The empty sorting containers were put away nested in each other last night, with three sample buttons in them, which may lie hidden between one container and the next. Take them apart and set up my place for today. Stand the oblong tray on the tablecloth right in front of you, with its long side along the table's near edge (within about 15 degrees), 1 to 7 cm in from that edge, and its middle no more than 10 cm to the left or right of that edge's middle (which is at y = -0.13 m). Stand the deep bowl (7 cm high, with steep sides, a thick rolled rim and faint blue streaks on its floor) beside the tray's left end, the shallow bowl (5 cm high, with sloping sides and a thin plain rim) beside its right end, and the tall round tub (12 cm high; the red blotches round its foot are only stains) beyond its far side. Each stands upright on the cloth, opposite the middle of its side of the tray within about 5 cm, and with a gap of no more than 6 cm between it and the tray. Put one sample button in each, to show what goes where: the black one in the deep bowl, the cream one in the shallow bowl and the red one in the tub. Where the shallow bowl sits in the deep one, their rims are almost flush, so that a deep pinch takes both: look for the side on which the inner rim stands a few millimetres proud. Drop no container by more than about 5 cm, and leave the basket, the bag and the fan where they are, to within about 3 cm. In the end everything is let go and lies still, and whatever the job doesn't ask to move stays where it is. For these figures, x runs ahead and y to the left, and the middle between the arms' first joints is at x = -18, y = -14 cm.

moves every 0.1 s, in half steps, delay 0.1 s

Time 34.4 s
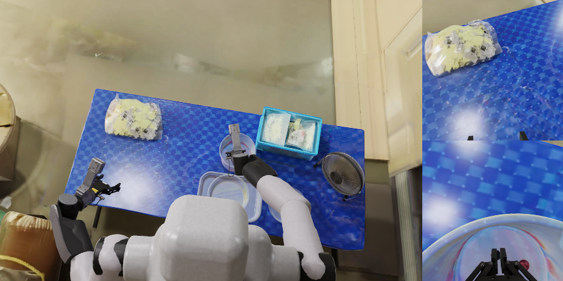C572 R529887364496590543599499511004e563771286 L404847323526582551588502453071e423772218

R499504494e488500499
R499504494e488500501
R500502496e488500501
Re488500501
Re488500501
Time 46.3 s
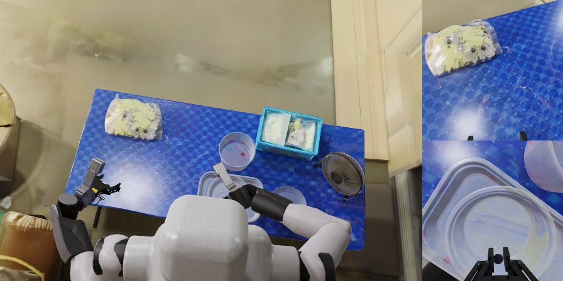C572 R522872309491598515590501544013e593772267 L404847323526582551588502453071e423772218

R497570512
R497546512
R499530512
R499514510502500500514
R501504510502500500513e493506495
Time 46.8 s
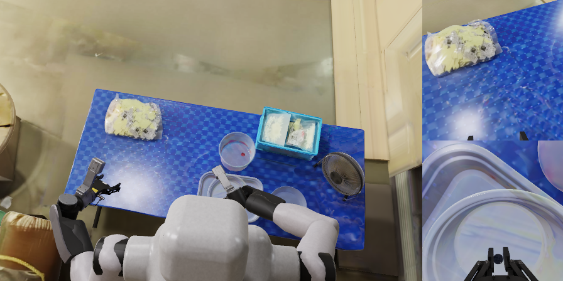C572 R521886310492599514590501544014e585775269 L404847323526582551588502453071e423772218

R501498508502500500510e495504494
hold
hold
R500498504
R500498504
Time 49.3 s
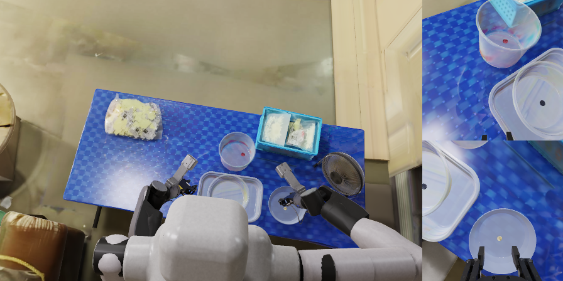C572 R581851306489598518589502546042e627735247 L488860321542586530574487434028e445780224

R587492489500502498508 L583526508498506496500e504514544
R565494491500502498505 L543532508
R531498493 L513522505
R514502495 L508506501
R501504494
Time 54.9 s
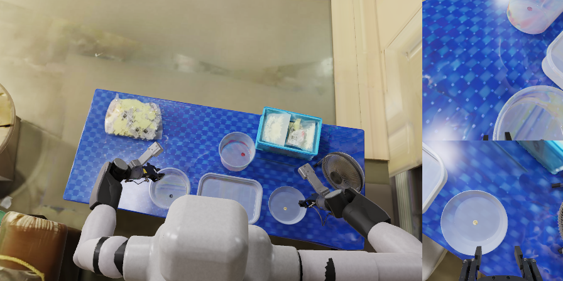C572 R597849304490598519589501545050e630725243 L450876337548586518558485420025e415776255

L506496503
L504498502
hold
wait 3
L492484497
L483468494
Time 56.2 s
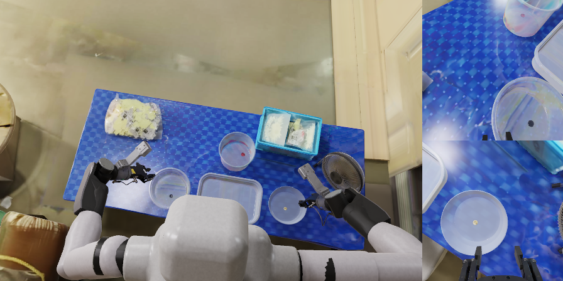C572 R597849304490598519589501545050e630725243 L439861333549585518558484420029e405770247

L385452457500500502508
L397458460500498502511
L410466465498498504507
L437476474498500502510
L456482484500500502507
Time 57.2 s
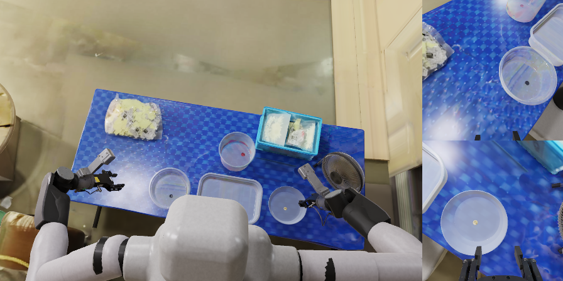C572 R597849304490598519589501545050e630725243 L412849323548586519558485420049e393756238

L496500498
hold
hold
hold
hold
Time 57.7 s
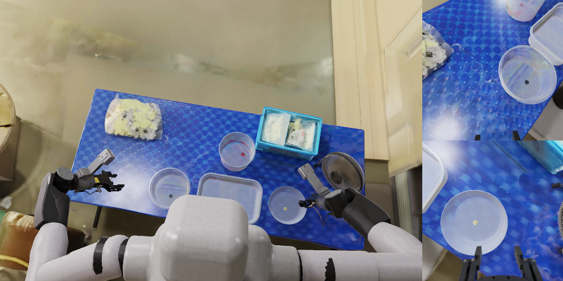C572 R597849304490598519589501545050e630725243 L412849322548586518558485420049e392756238

hold
hold
hold
hold
hold
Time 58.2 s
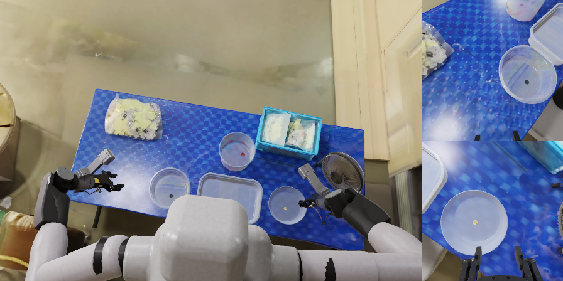C572 R597849304490598519589501545050e630725243 L412849322548586518558485420049e392756238

hold
hold
hold
hold
hold
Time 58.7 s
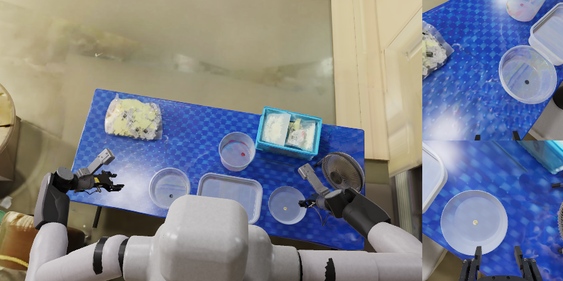C572 R597849304490598519589501545050e630725243 L412849322548586518558485420049e392756238

done
